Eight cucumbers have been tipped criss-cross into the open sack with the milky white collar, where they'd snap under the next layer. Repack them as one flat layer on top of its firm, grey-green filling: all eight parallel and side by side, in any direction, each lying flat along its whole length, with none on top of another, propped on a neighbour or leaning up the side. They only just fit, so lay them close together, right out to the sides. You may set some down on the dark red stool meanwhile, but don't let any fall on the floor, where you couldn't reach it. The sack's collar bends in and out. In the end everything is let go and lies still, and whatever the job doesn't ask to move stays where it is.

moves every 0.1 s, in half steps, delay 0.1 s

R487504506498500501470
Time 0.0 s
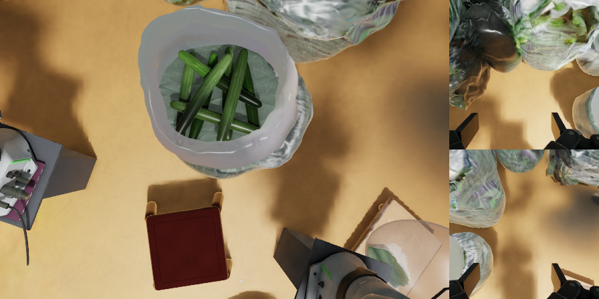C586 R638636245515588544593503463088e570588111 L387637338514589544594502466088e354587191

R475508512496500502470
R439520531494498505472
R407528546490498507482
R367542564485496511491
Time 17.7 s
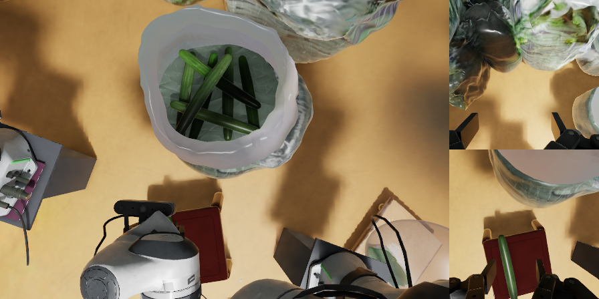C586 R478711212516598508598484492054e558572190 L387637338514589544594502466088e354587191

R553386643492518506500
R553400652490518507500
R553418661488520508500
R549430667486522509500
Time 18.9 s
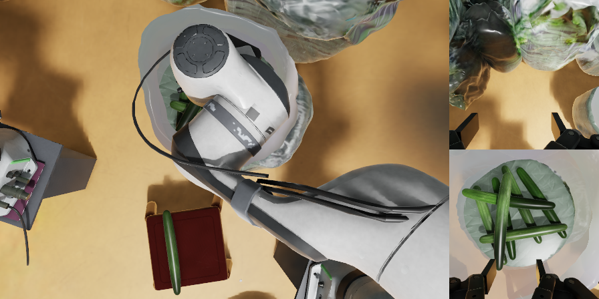C586 R505692283506600501589495454054e572571202 L387637338514589544594502466088e354587191

R457644555502514523500
R454626535503512521500
R462590522503510516500
R471560518504508514500
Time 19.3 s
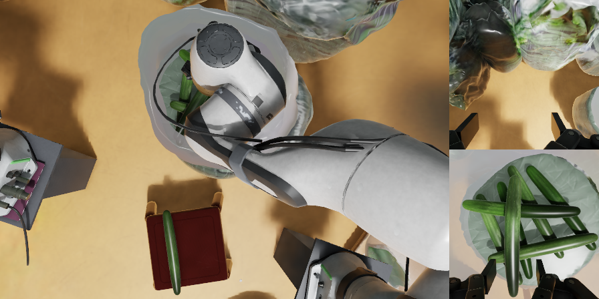C586 R502712291497600503585504448054e569579213 L387637338514589544594502466088e354587191

R478534515504504509500
R484518514503502505500
R488510512
R491508513
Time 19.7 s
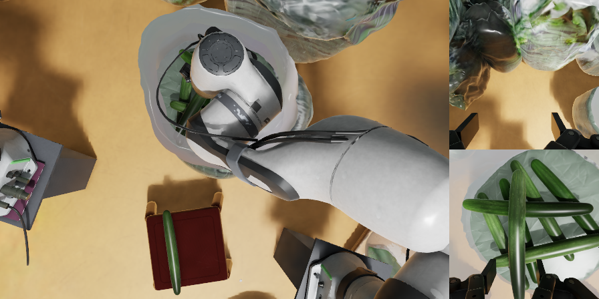C586 R500716291494600504584507446054e568582216 L387637338514589544594502466088e354587191

R491508513
R492508515
R493508512
R492508511
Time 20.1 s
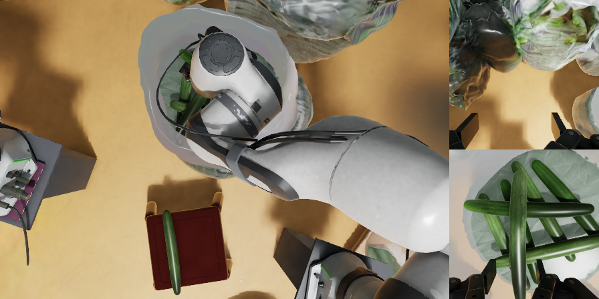C586 R500717292494600505584508446054e568582216 L387637338514589544594502466088e354587191

R492508506
R492504506
R495502503
R496500502
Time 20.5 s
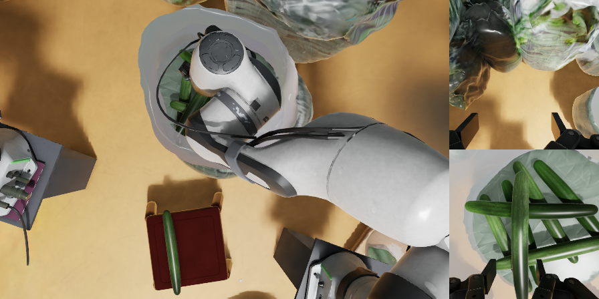C586 R499718293493600505584508446054e567583217 L387637338514589544594502466088e354587191

hold
hold
hold
R501498497
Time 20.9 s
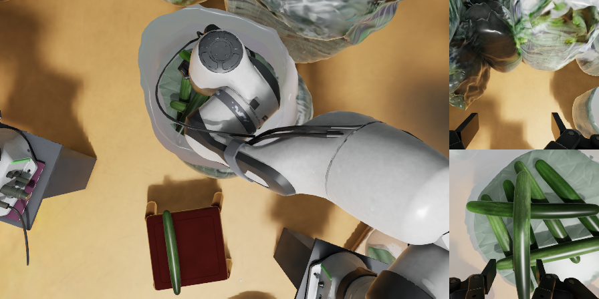C586 R499718293493600505583509445054e567583217 L387637338514589544594502466088e354587191

hold
hold
hold
hold
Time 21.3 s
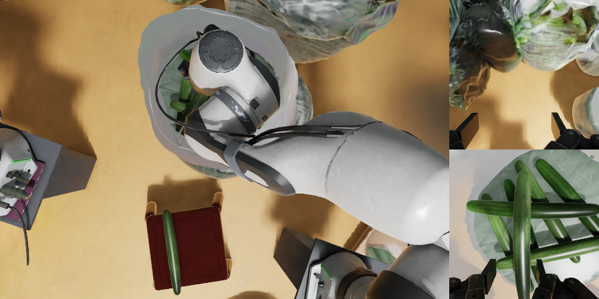C586 R499718293493600505584509446054e567583217 L387637338514589544594502466088e354587191

hold
R502512499
R502524499
R498558501
R495590503
R488608508
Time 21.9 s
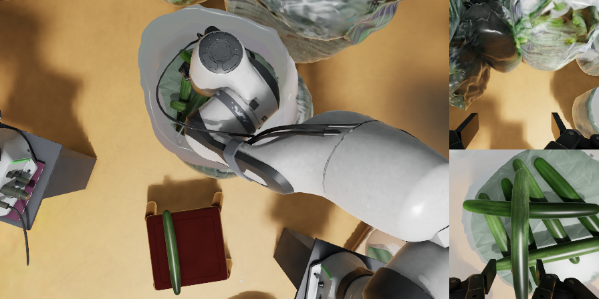C586 R499721293493600504584508446054e566585219 L387637338514589544594502466088e354587191

R486614513
R485598516
R488580517
R491558518
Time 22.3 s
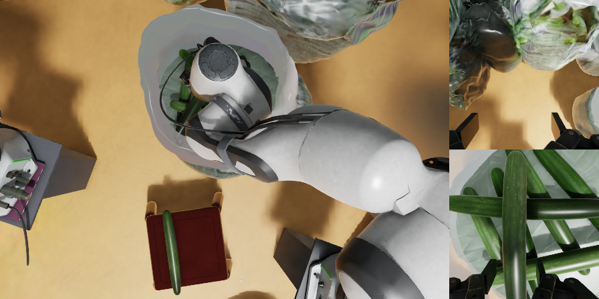C586 R499736292493600503584507446054e562592224 L387637338514589544594502466088e354587191

R492542517
R493526514
R495514513
R496508511
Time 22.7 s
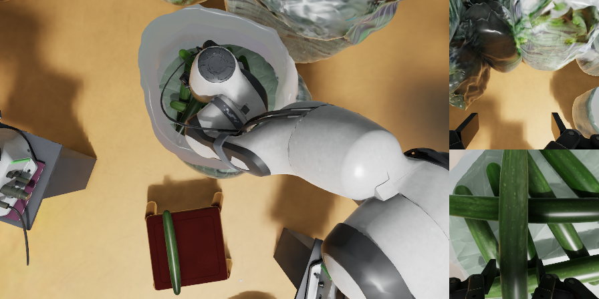C586 R498742293493600503583508445054e560597226 L387637338514589544594502466088e354587191

R496504511
R498504510
R497506508
R499506507504500500460
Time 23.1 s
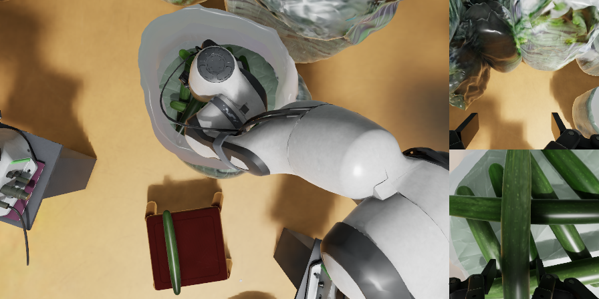C586 R498742294493600504584508447054e560597227 L387637338514589544594502466088e354587191

R499506503503502501460
R499504503500502500460
R500500500500502500460
R500498500500500500467
